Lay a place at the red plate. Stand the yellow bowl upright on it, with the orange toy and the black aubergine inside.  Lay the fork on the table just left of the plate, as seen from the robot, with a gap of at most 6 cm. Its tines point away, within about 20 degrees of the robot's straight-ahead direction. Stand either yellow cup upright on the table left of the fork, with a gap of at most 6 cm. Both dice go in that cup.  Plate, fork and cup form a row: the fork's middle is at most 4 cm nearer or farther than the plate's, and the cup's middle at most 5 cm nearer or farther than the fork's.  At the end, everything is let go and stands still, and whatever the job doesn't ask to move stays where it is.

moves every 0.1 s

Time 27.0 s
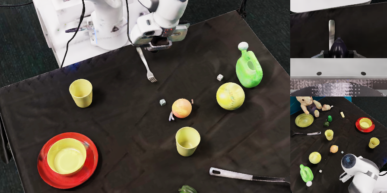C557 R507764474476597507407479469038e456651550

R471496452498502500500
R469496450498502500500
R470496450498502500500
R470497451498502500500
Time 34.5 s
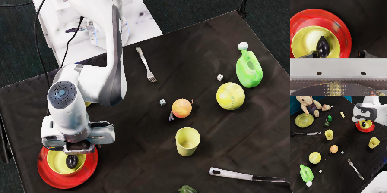C557 R456759375503600500400503495078e469663484

R535502527501503504500
R535502526500504504500
R534501524498504504500
R534500523497504504500
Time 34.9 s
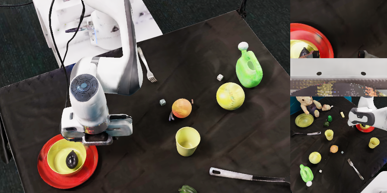C557 R469760382503600503400503497078e471659489

R534499523497503504500
R535499523497503504500
R535498522497503504500
R535498521497503504500
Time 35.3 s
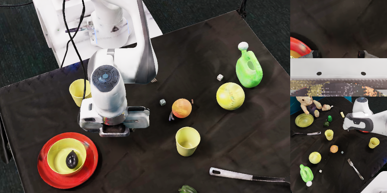C557 R481760389503600503400503499078e473657494

R535498521497503504500
R535499520497504504500
R534499520497504504500
R534499520497504503500
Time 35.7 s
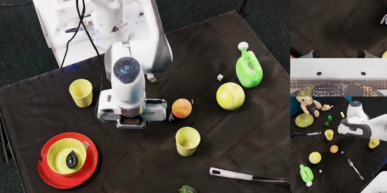C557 R493760396503600504400502502078e474655499

R535498519496503503500
R535498519496503503500
R535498519496503503500
R535498519496503503500
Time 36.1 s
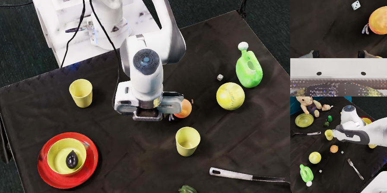C557 R505760402503600504400502504078e476654502

R535498518496503503500
R535499518496503503500
R535500517496504503500
R534501516496504503500
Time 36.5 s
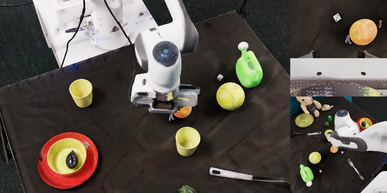C557 R517760409502600504400502507078e477653505

R524500510495503503500
R520501508495502503500
R516501506495502502500
R515501506496502502500
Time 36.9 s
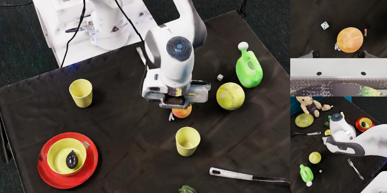C557 R525760413502600504400501508078e478653506

R514501505496502502500
R509500502496502502500
R507500501496502502500
R506501500496502502500
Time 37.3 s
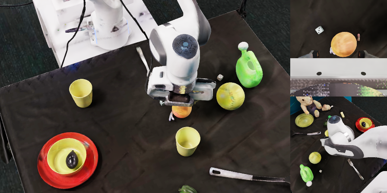C557 R528761415502600504400501509078e479653506

R506501500495502502500
R508501500495502502500
R508502500495502502500
R508502500496501502500
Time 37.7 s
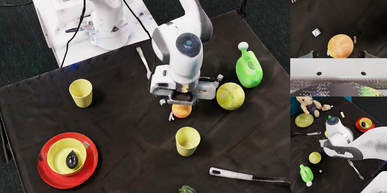C557 R531761417502600504400501510078e479653506

R505501498496501502500
R502501496496501502500
R500501495496501502500
R499501495496501502500
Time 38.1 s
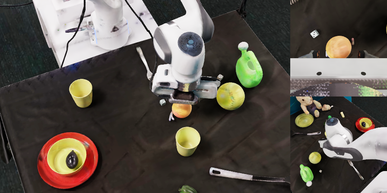C557 R532761417501600504400501510078e480653506

R499501495496501502500
R500501496496501502500
R500501497
hold
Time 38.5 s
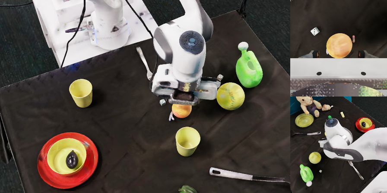C557 R531761416500600500401500511078e480653506

hold
hold
hold
R500510500
R500520500
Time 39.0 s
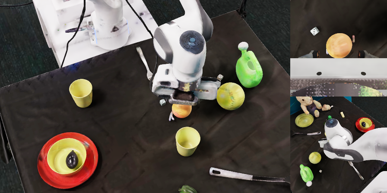C557 R531762416500600500401500511078e480653506

R500529500
R501536499
R502535497
R502531496
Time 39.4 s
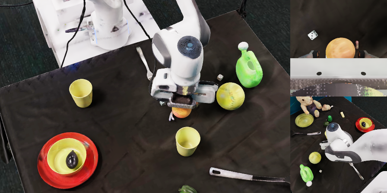C557 R531769417500600499401500511078e481654504

R503521495
R503513495
R502507496501500500494
R502504496501500500494
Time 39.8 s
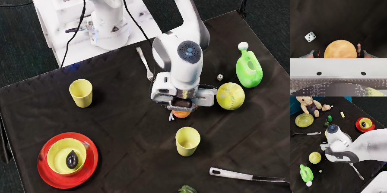C557 R531773417500600500401500511075e483655501

R502503496501500500488
R502503496501500500488
R502503496501500500488
R502503496501500500488
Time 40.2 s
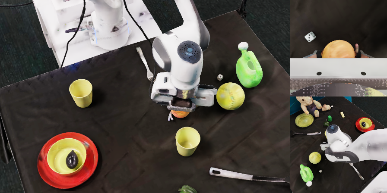C557 R531773417500600500401500511064e483655501

R502503496501500500494
R502503496501500500494
R501497497501500500494
R500490499501500500504
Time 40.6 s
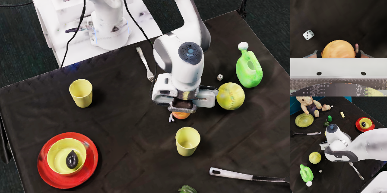C557 R532773416500600499401500511064e483656501

R500478500
R499466501
R498459503
R497455505
